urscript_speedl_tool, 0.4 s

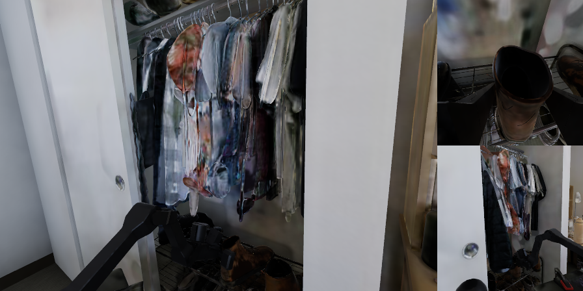R 3 595 785, 70 42 58, 65 -3 -76, 58. Camera 489, -1 18 98, 100 6 0

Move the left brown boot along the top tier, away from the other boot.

speedl(in_tool([0.000, -0.007, 0.000, 0.03, 0.00, 0.01]), a=5)
rq_move(1)
